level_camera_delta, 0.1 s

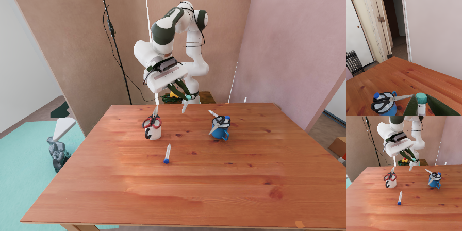R 53 251 515, 64 51 -57, -72 14 -67, 20. Camera 490, -2 55 83, 100 4 0

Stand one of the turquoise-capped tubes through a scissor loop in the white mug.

R466500504490494493480
